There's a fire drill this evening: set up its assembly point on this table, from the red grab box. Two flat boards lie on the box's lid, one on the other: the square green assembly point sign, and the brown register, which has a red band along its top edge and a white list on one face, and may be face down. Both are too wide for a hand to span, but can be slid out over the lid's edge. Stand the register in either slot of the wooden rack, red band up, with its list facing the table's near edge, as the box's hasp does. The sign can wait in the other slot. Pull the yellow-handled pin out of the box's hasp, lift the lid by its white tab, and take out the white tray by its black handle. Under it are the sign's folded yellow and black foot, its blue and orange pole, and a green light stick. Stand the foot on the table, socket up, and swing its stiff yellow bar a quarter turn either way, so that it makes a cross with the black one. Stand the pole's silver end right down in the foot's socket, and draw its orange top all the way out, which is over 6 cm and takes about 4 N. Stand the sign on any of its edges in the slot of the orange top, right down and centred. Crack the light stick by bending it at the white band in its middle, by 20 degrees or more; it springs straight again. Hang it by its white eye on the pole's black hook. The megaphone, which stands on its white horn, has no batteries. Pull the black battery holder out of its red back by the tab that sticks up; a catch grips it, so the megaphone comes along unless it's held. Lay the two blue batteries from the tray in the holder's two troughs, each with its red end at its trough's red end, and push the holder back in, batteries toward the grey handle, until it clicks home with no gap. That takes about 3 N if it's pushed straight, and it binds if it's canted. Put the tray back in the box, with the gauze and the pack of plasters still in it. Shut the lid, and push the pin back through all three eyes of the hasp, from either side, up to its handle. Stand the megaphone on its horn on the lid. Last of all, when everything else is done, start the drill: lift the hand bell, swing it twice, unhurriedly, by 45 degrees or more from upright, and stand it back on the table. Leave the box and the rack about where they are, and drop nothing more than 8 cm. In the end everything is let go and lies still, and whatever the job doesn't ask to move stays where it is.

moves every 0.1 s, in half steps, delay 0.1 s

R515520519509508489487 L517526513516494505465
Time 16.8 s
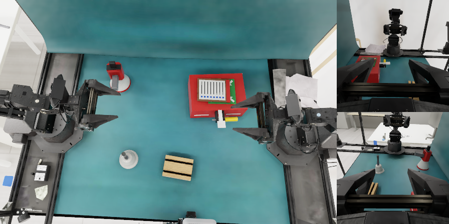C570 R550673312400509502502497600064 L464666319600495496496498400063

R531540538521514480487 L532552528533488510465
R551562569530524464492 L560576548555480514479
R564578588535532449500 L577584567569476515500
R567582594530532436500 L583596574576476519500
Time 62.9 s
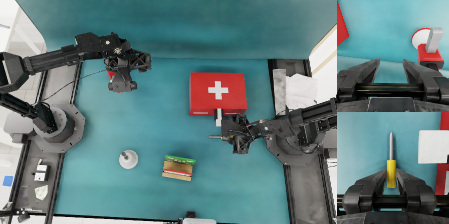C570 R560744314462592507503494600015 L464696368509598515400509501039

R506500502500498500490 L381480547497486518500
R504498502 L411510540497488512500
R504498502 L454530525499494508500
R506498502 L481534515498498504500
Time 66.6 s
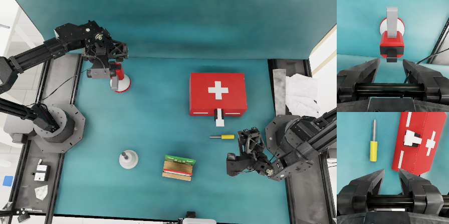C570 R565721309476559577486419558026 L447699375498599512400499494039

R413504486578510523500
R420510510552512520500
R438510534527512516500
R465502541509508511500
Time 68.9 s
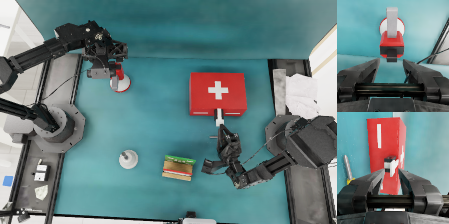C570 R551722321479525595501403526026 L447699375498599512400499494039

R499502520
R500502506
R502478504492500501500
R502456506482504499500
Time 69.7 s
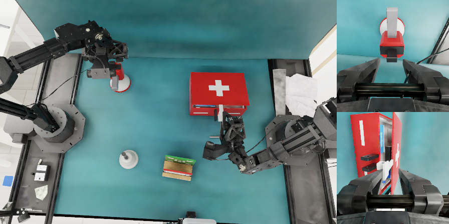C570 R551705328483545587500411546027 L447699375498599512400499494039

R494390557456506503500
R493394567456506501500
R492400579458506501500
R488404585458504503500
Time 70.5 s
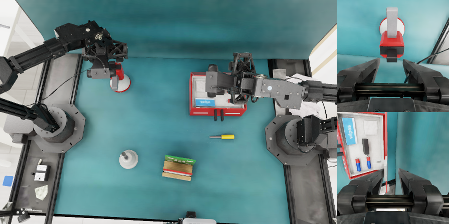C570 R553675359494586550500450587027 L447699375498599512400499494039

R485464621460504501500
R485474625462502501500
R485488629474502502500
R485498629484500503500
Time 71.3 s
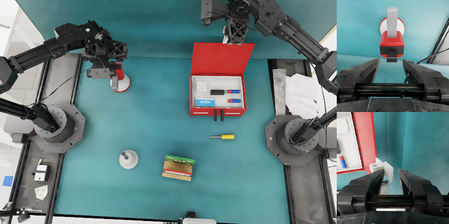C570 R553673395497595530503470595027 L447699375498599512400499494039

R488506527
R485502515500494504500
R487498511500496504500
R485500509500496504500
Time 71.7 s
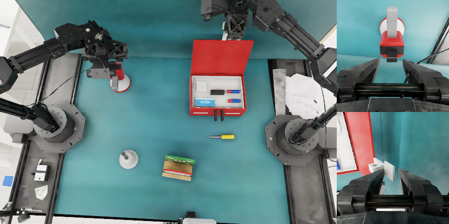C570 R554674398497595530503470595027 L447699375498599512400499494039

R486498507500496504500
R486500507500496504500
R486498505
R488498503
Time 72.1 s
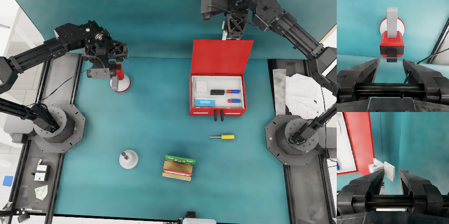C570 R553674399496595530503470595027 L447699375498599512400499494039

R492496501
R496496500
hold
R498496500
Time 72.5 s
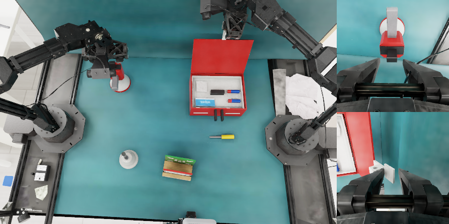C570 R552674399494595530502470595027 L447699375498599512400499494039

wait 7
R502468500
R502436502
R501432462501500510507
R503442424503498520507
R500498390495496520500
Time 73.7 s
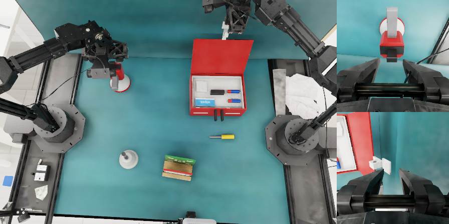C570 R552664395490594531503469595033 L447699375498599512400499494040

R499558376485496513500
R502610382476498504500
R502628390474498500500
R503644400474500494500
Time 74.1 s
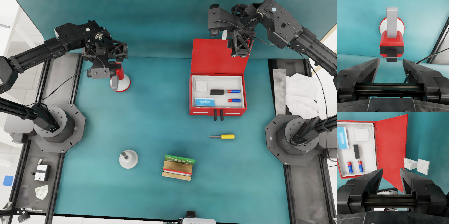C570 R551676374483596522502478598033 L447699375498599512400499494040

R503656406471500488500
R506658417469502482500
R509658429468502476500
R507640455477504480500
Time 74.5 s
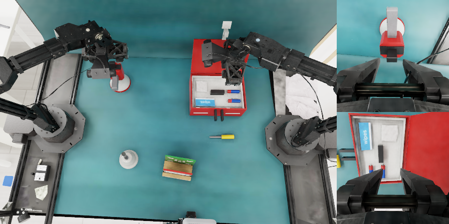C570 R551701360491599506500494600033 L447699375498599512400499494040

R502618478485502485500
R503582490491502491500
R505560492494502494500
R509538489496502496500
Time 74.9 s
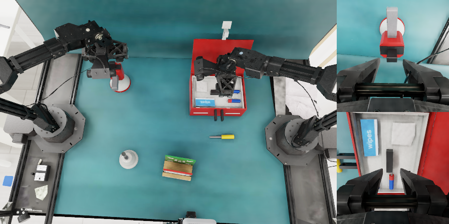C570 R550715358496600501500499600033 L447699375498599512400499494040

R509524491496504496500
R509516491496502494500
R511516491496502494500
R509512491
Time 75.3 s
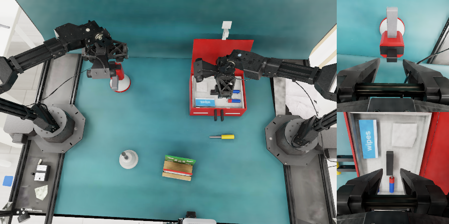C570 R550717358496600501500499600033 L447699375498599512400499494040

R510512493496502496500
R510510493
R508508495
R506506498
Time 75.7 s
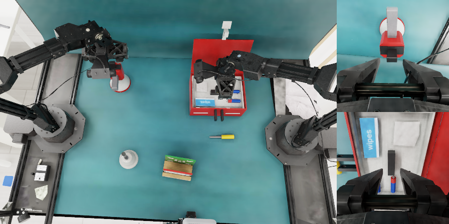C570 R551718357497600500501500600033 L447699376498599512400499494040

hold
hold
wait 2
R498524502
R494550500
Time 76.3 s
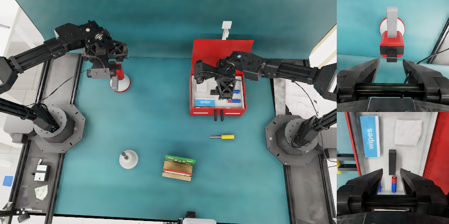C570 R551720357497600499501501600033 L447699376498599512400499494040

R494550502
R496538502
R498520500
R500508500
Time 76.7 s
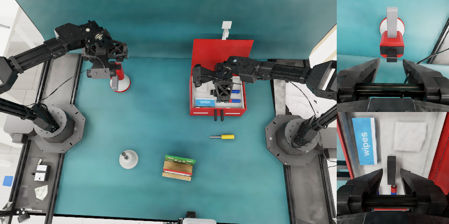C570 R551727357497600499501501600033 L447699376498599512400499494040

hold
hold
R498500500500502502467
R498500502500502502467
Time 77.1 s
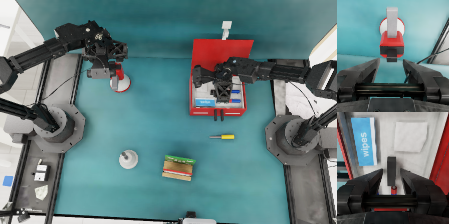C570 R551727357497600499501501600019 L447699376498599512400499494040

R500498500500500500481
R500498500500500500485
R500500500500500500485
R502500500500500500485
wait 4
R496474502502500502490
R492448505504500504490
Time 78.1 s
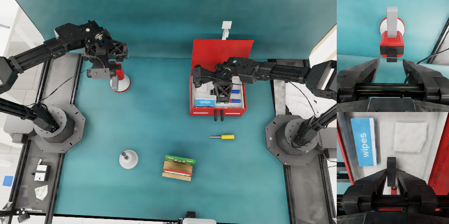C570 R551727357497600499502501600016 L447699376498599512400499494040

R492422501504498506490
R490406499504496506490
R498428448502468504490
R507456399502440502490
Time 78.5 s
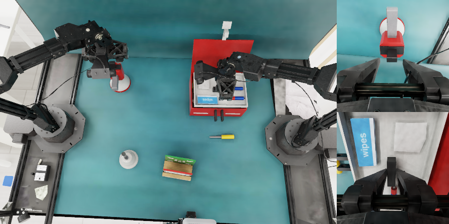C570 R552716355497600500497500600016 L447699376498599512400499494040

R512480363500422502490
R516494353500416500490
R516496357500418502490
R518496358500418502490
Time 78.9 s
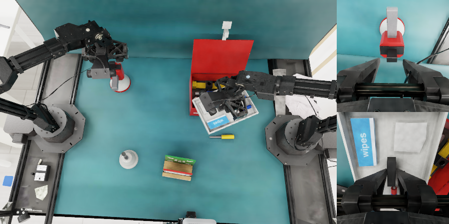C570 R555714330498600498449500586016 L447699376498599512400499494040

R514504359500418502490
R514510357500418502490
R516536361500420500490
R516558363500420498490
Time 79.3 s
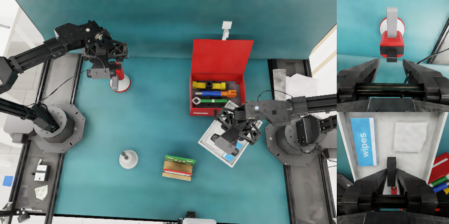C570 R558716305498600497414499550016 L447699376498599512400499494040

R515578371502426498490
R515590375500430498490
R510582413500450498490
R506572449500470498490
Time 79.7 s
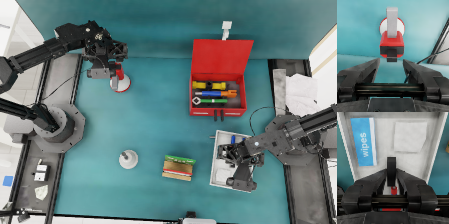C570 R561730284500600497401500510016 L447699376498599512400499494040

R501562482500488498490
R501560492
R500546496
R502534496
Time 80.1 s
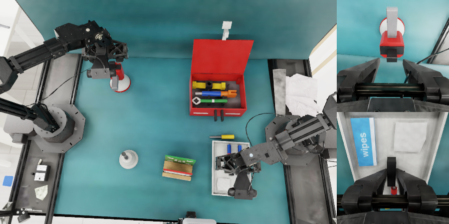C570 R561739282500600497400500506016 L447699376498599512400499494040

R502520498
R504510498
R502506498
R504506498
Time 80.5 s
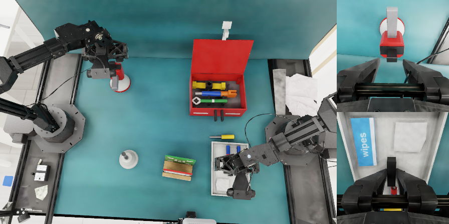C570 R561741282500600497400500506016 L447699376498599512400499494040

R504504498
R504504500
R504504500
hold
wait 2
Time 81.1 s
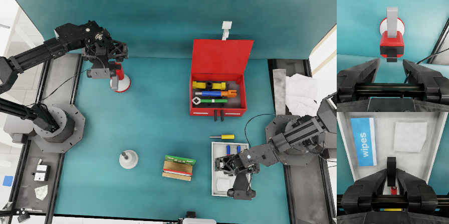C570 R561742282501600497400501505016 L447699376498599512400499494040

hold
R500500500500500500525
R498498500500500502525
R498500500500500500519
hold
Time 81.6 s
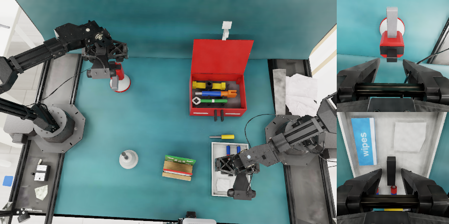C570 R561742282500600497400501505039 L447699376498599512400499494040

hold
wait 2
R494460498500502504500
R488422499498502506500
R461390521492510531524
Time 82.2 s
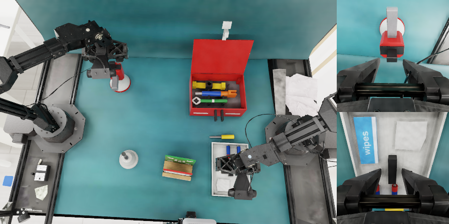C570 R561737282500600497400501505039 L447699376498599512400499494040

R439380544488518553524
R409396575489528565513
R392418592491532567500
R377438601497532564500
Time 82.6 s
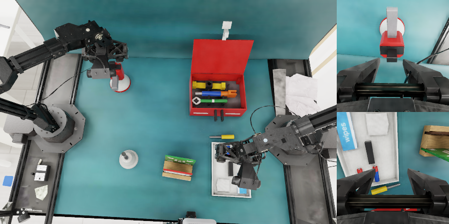C570 R547719291466594492407467518063 L447699376498599512400499494040

R369448604500530560500
R369456604502524556500
R365456604504522554500
R361456606506518552500
